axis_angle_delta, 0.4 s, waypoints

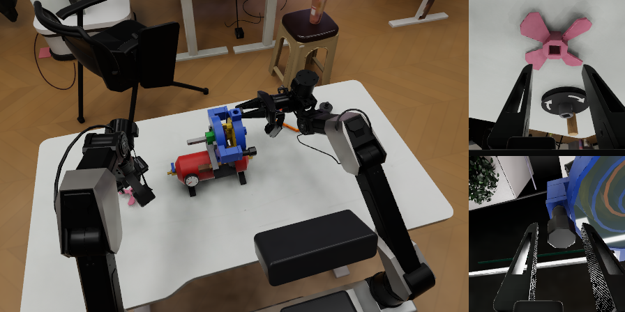R 511 -72 170, 2 100 0, -97 2 25, 37. L 427 273 60, 16 7 -99, -47 88 -1, 42. Camera -51 109 805, 55 -16 -82, -27 -96 0

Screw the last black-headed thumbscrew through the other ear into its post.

right position: 0.0 0.0 0.1; rotation: 0.43 -0.86 0.25 0.2; gripper: 3.2
left position: 0.0 0.0 0.0; rotation: -0.54 -0.31 0.78 0.1; gripper: 4.2
